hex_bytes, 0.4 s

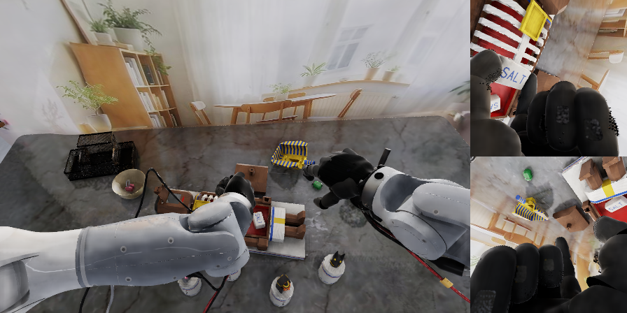R 179 524 361, -38 92 8, 12 13 -98, 45, tips -25 -121 219, -9 -172 205, -6 -114 116, 1 -118 100, 4 -112 83. L -36 601 359, -37 93 6, 30 5 95, 36, tips -20 144 198, -10 183 190, -14 134 98, -5 130 90, 3 129 80. Camera 711, -1 75 66, 100 2 0

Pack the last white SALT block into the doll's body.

8297FB7B681A7BC7FD7FB80080080080080080080080080080080080080080080070D88C7EB7F380C823FFF800800800800800800800800800800800800800800800
